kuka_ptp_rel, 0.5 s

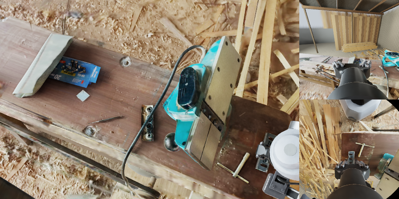R joints -130 -14 70 122 -37 4 -61, 373 -364 31, 28 -14 -95, 45 89 0, 30. L joints 100 -62 -73 -136 -41 33 21, 420 330 258, 93 -26 -25, -26 -96 0, 90. Camera 121 -26 941, 44 -4 -90, -10 -100 0

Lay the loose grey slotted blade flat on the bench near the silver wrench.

R: PTP_REL {A1 -1.92, A2 -1.50, A3 -0.71, A4 -1.00, A5 -0.74, A6 -1.87, A7 1.86}
R: GRIP(0.0)
